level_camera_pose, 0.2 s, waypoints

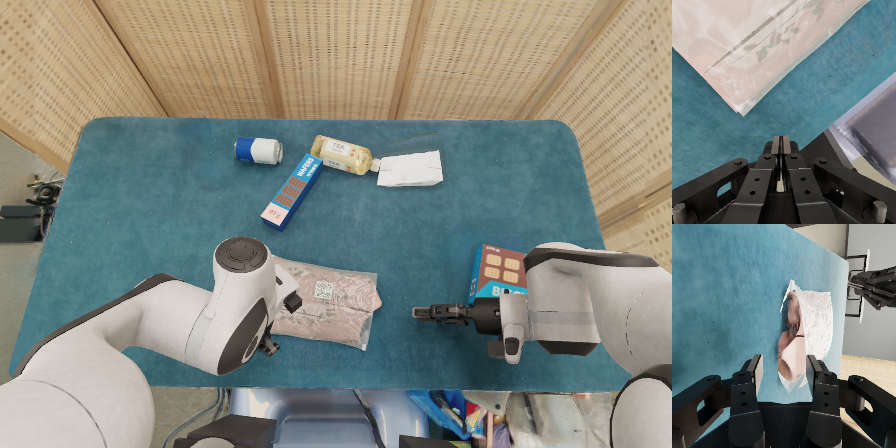R 191 806 106, -89 45 8, -45 -89 4, 40. L -163 782 48, -11 95 -29, 70 -14 -70, 2. Camera 871, 0 93 37, 100 0 0
R548702276411545508455411504040 L459695262489595471570486430002

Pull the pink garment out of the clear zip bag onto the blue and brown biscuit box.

L460696262489595470570486430000
